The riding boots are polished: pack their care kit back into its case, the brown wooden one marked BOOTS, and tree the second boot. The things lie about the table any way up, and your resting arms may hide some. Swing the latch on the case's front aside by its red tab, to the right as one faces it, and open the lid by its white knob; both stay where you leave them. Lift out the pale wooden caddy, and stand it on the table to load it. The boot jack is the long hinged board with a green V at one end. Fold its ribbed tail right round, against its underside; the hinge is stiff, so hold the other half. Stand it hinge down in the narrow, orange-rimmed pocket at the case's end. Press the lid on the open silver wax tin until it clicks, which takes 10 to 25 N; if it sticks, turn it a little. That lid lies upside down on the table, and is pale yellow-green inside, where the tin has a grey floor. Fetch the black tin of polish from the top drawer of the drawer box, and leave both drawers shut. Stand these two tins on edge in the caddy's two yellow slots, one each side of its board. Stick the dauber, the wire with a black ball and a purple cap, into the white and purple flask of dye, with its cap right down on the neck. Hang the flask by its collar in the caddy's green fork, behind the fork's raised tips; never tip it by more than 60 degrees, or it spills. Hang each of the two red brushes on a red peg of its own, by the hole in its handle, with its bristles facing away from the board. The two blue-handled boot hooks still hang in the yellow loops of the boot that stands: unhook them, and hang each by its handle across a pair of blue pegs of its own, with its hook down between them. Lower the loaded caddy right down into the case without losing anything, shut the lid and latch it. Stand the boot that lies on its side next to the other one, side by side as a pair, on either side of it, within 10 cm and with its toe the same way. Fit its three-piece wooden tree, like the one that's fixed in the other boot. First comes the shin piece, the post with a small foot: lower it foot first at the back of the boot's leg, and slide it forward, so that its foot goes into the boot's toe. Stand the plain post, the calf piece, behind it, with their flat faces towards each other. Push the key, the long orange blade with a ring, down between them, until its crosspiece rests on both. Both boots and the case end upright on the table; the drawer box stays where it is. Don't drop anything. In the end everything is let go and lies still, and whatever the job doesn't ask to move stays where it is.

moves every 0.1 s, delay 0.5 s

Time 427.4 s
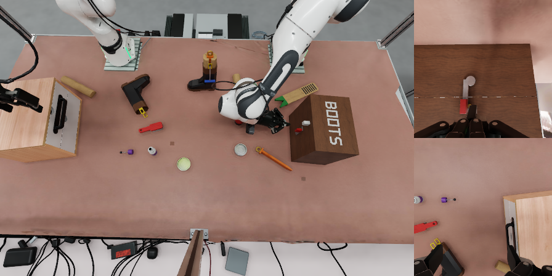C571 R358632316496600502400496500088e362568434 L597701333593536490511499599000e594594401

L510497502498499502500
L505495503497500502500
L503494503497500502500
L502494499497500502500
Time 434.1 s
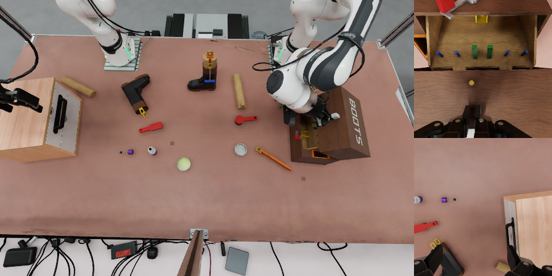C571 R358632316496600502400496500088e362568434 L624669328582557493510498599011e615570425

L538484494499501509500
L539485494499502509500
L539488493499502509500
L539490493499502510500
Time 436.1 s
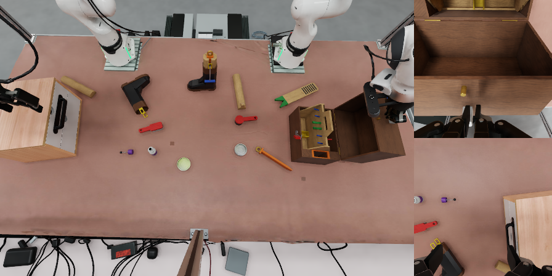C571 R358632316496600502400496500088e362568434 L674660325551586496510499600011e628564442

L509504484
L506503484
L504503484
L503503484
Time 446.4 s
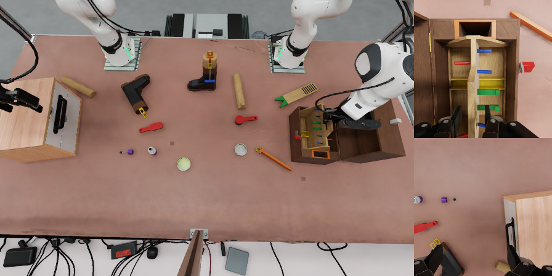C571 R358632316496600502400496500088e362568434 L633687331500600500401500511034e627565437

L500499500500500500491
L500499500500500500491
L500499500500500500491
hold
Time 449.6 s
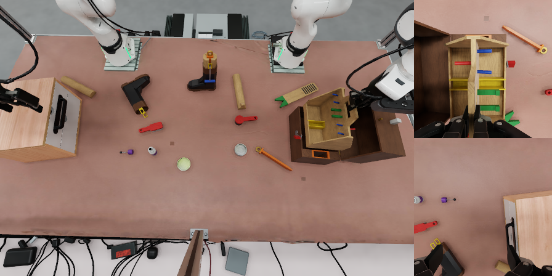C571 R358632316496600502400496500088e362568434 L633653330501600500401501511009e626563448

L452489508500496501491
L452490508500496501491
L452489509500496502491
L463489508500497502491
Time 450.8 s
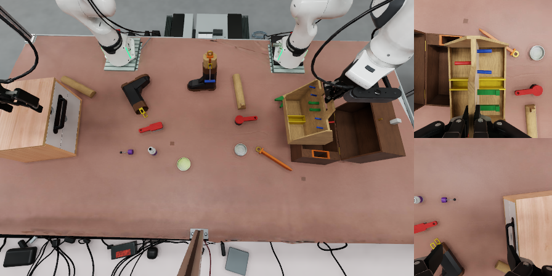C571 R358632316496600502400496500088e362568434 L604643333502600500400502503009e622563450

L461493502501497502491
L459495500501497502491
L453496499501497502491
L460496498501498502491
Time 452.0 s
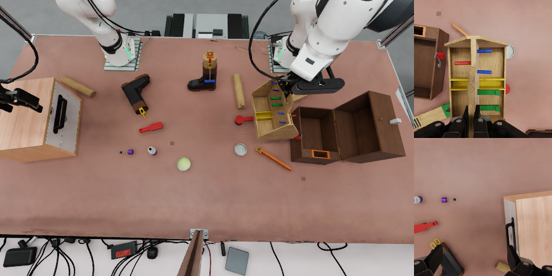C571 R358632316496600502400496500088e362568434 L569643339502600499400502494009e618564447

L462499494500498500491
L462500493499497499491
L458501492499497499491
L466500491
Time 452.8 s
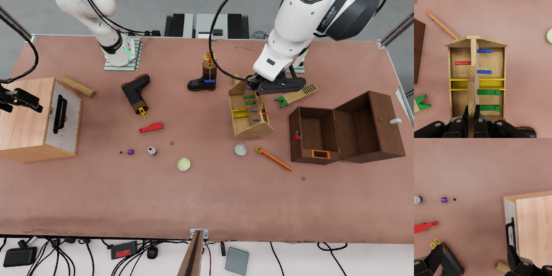C571 R358632316496600502400496500088e362568434 L544646342499600501401499489009e614566438

L463504491
L462506490498498500491
L458508490498497499491
L465506490
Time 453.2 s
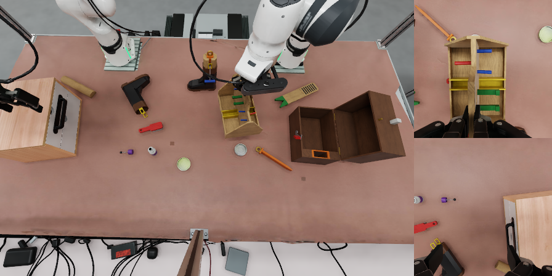C571 R358632316496600502400496500088e362568434 L535648343499600502401500487009e611567434

L463509490
L462512490499498500491
L459514490498497500491
L467510490
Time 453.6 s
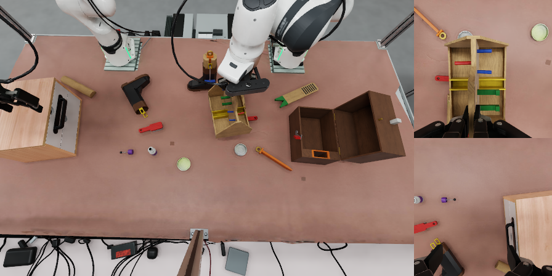C571 R358632316496600502400496500088e362568434 L522651345500600502401500484009e607571427

L467515490
L467519489498498500491
L465523489498497500491
L471518489498497501491
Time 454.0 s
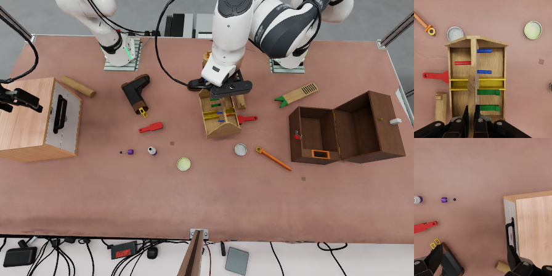C571 R358632316496600502400496500088e362568434 L511656346500600502402501482009e602575422

L476521488
L483520487
L488519486
L490516487
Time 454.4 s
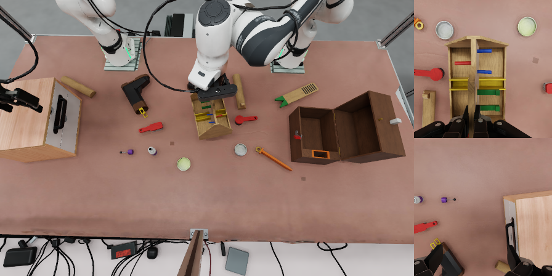C571 R358632316496600502400496500088e362568434 L501662347501600502402501480009e597579417

L491513488
L494506488
L495504488
L497503488
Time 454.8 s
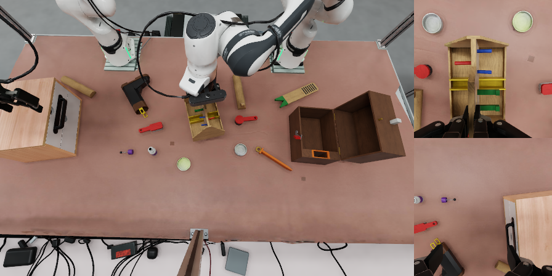C571 R358632316496600502400496500088e362568434 L494670347500600503402500478009e592584413

L497503488
L497504488
L497506488
L497506488
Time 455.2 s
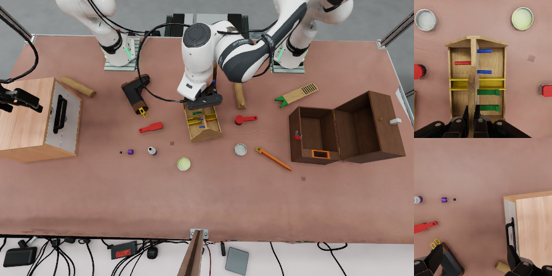C571 R358632316496600502400496500088e362568434 L492675347500600503403500478009e590586411

L498503489
L499500489
L500497489
L500496489
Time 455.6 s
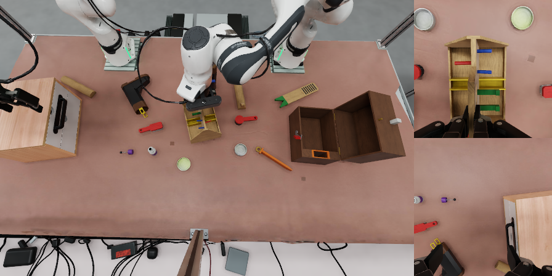C571 R358632316496600502400496500088e362568434 L491677347500600503403500478009e590587411

L500496489
L500496490
L500497493
L499499496
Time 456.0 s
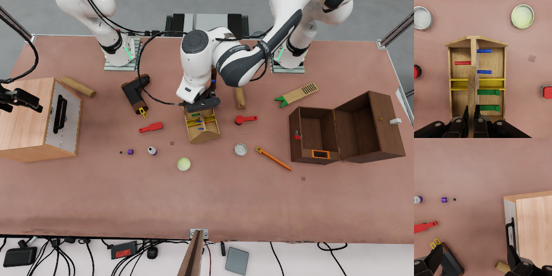C571 R358632316496600502400496500088e362568434 L490680347500600503403500478009e589588410

hold
hold
hold
hold
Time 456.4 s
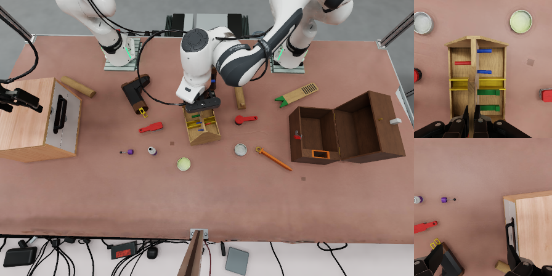C571 R358632316496600502400496500088e362568434 L491679345500600500403500478009e589588410

hold
hold
L501499502
L501499502
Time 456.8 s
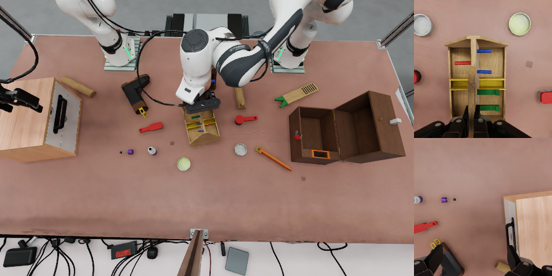C571 R358632316496600502400496500088e362568434 L490679344500600500403500477009e589588410

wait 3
L502500501
L502507501
L502513501
L502514501
L501517500
L500518499
L499517498
L500516498
L500512498
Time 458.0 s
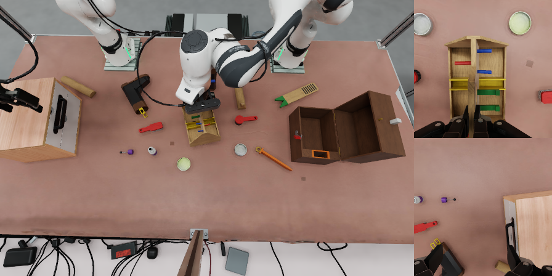C571 R358632316496600502400496500088e362568434 L490680344500600500403500478009e588589409

L501511498
L501511498
L501512498
L501511498
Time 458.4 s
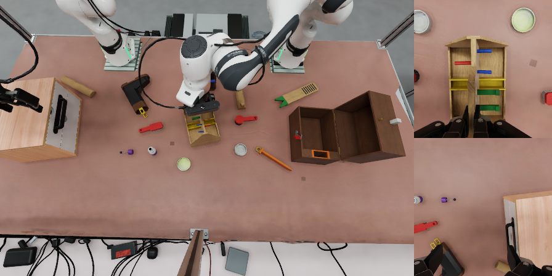C571 R358632316496600502400496500088e362568434 L490684345501600501403501478009e588590409

L501509498
L501507498
L501505497
L501504497
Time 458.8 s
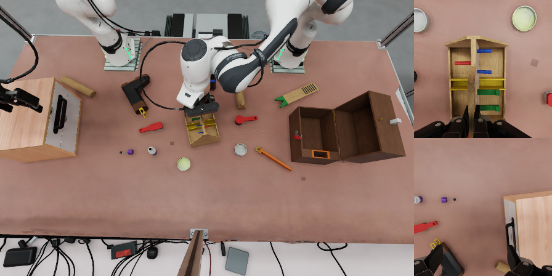C571 R358632316496600502400496500088e362568434 L490686345501600501403501478009e588590408

L501503498
L501502499
hold
hold
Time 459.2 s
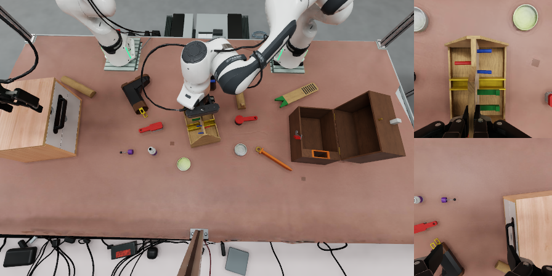C571 R358632316496600502400496500088e362568434 L490688345501600501403501478009e588591408

hold
L501500501500500500524
L501500501500500500524
L501500501500500500524
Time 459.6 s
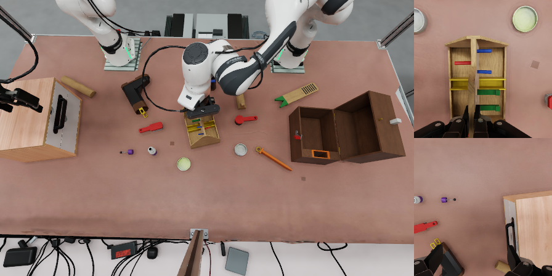C571 R358632316496600502400496500088e362568434 L490689344500600500403500477009e588591408

L502501502500500499513
L502502502
L503503503
L502503502
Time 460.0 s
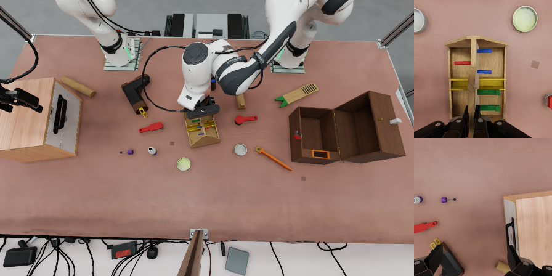C571 R358632316496600502400496500088e362568434 L490689344500600500403500477015e588591408

L502502502
hold
hold
hold
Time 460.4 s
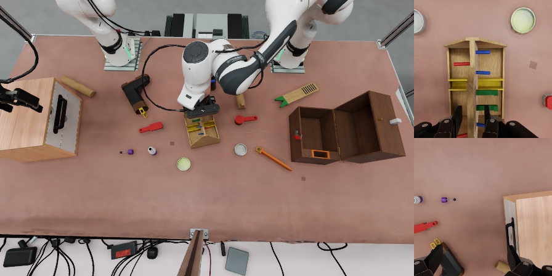C571 R358632316496600502400496500088e362568434 L490688344499600500403499477033e588591408

hold
hold
hold
hold
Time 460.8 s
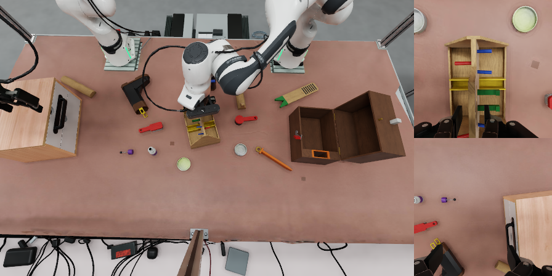C571 R358632316496600502400496500088e362568434 L490689344500600500403500477033e588590408

hold
R497511506499499504500 L500490500
R493521511499499508500 L500480500
R489533518498498514500 L499473500
R488540525497498518500 L498469500
R491538528497498518500 L497472500
R491537532496497520500 L497472500
R489536533496497522500 L497471501
R490527528496497518500 L496477501503500502500
R491528527496497518466 L508479500503500502500
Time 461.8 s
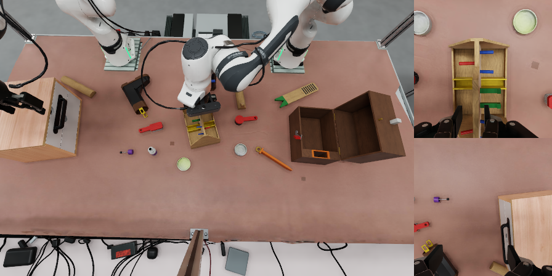C571 R355638317489599502401489499088e362568435 L491684344501600499403501477033e588589409

R489527525496496520466 L520481498504501503500
R490523522496497518468 L523485498504501503500
R492523521496497517484 L533488497504501503500
R493521520496497516500 L539491498504501503500
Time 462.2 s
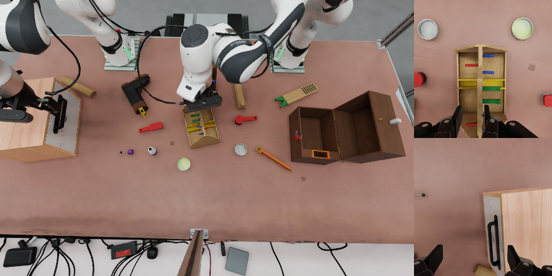C571 R352649323470595501405470497088e364566441 L493676343502600497403502477033e589587411

R491521520496496517500 L544493499504502503500
R494515517496497513500 L533496501504502504500
R494517517497497513500 L533497500503502505500
R493518517497497514500 L534498499503502505500
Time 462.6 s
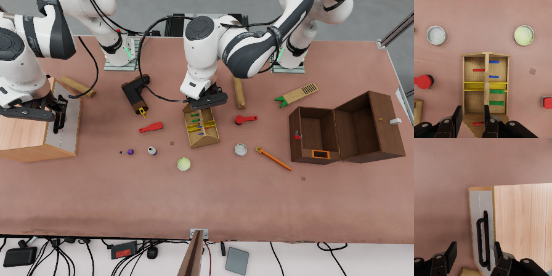C571 R349657328454589499411454495055e365565444 L496670341503600496403502476033e591584413

R491521518497496516500 L538498497503502505500
R494518516497497513500 L530498498502502505500
R494523516498497514500 L530498497502502505500
R493526516498497515500 L531499497502502506500
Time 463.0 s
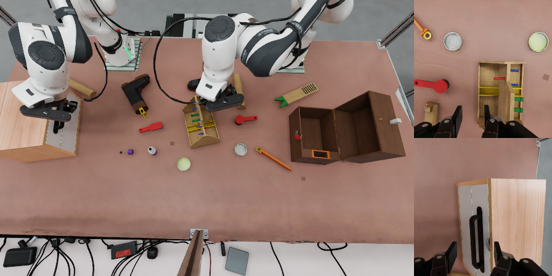C571 R347665333440580496420440494054e366565444 L510667339504600498403504475033e598579416

R491531518498497517500 L536499496502502506500
R493527515499498514500 L528499496502502506500
R494527516500498512500 L526499497501502506500
R493524514500499510500 L521499498501502506500
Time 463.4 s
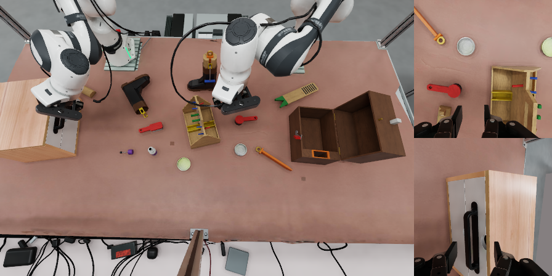C571 R344670337430571493429429494054e367565444 L522667337505600499403504475033e604575420

R493522514499499509500 L518499498501503506500
R493521513499499508500 L516499498501503505500
R495518512499498507500 L512499498501502506500
R497512508500498506500 L504499499501502506500
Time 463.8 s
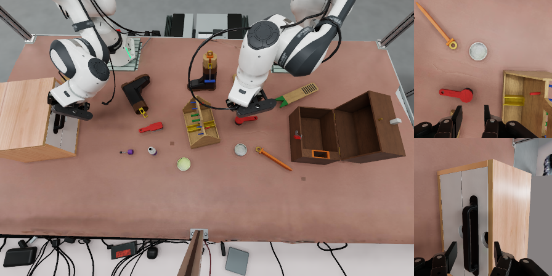C571 R342678342421561491440420494054e368566441 L534667335505600499403505475033e608572423

R498509507500498505500 L501499499501502506500
R498507506499499504500 L499499499500502506500
R497508506499499504500 L499500499500503506500
R497509507499498504500 L500500498501503506500
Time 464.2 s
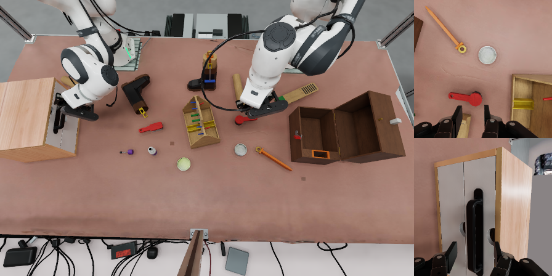C571 R340684345417555491445417494054e368567437 L543666334505600500403505475033e610570426

R497510508500498504500 L501499498501503506500
R497510508500498503500 L501499498501502506500
R498507506499499503500 L498498499501502506500
R499504504 L495498500501502506500
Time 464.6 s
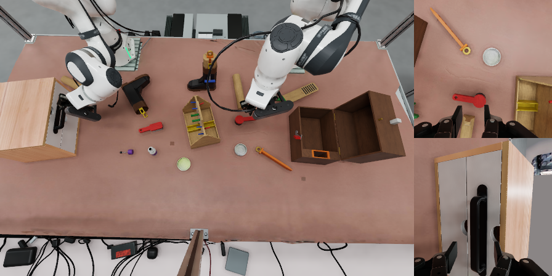C571 R339687347416553491447415494054e368568435 L546666333505600499403505474033e611569427

R500502503 L492498500500502506500
R500501502 L491499500500502506500
R500501502 L491499500501502506500
R500502503 L491499500501502506500
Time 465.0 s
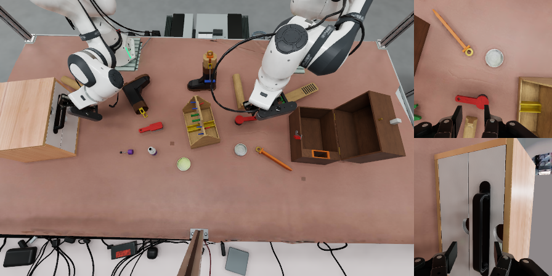C571 R338689348415552491449414493054e368568433 L549667333505600500403505475033e612569428

R500502503 L493499499501502505500
L496499499500502503500
L498500500
L498500501
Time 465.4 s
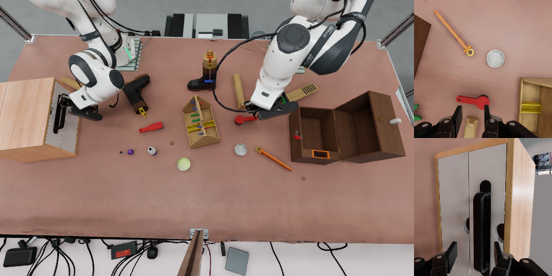C571 R338690348415551490449414494054e368568433 L549666333505600499403505475033e612569429

L498500501
hold
hold
hold
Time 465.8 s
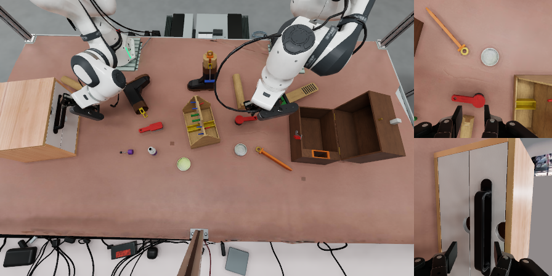C571 R338690349414550489451413494054e369569433 L548666332500600500403500476033e612569429

hold
R492503498
R483508496
R477512496
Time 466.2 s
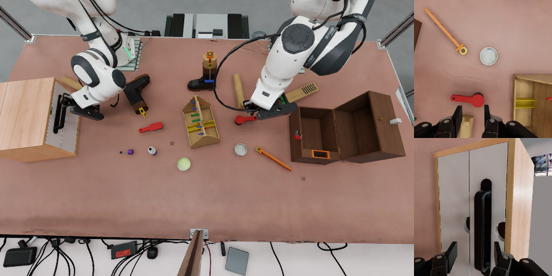C571 R338690349414550489451413494054e369569433 L547666333500600500403500477033e612569429

R474515497
R476517497
R481517497501500497500
R486514497500499497500
R489513497500499497500
R490512498500500497500
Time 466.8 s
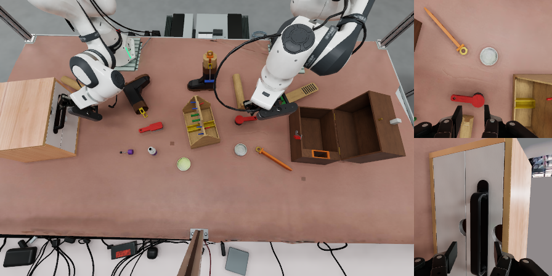C571 R336690348413548488452412494054e368569432 L547666332500600500403500477033e613569429

R489512499500500497500
R488512499500500496500
R489512499500500496500
R491510499500500497500
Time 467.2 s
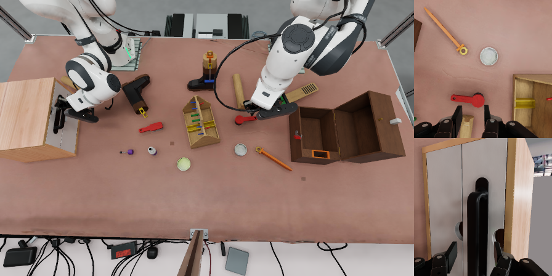C571 R330693348413547489453412493054e367570429 L547666332500600500403500477033e613569429

R494509500500500497500
R497508500500500497500
R497507500500500497500
R497507500500500497500
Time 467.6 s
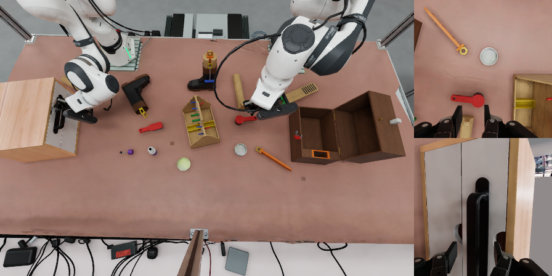C571 R328694347413547488453412493054e366570428 L547666332500600500403500477033e613569429

R497507500500500497500
R497506500
R497504500
R498502500
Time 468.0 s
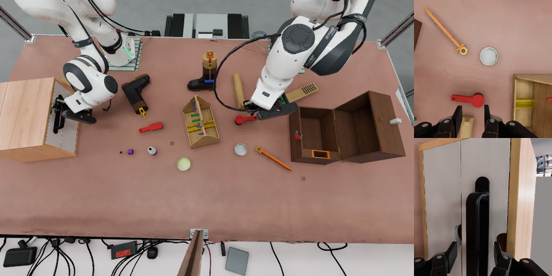C571 R327695347413547489453412493054e366570428 L547666332500600500403500477033e613569429

hold
hold
hold
R501499500500500500460
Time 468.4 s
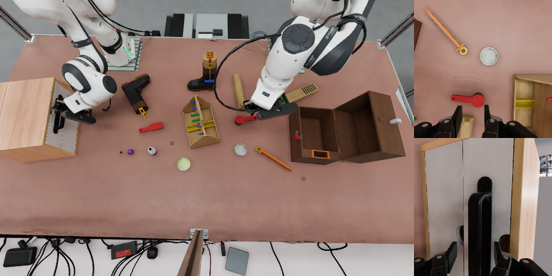C571 R326697347414549488452413493054e365570428 L547666332500600500403500477033e613569429

R501499500500500500460
R501499500500500500460
R501499500500500500462
R501499500500500500478
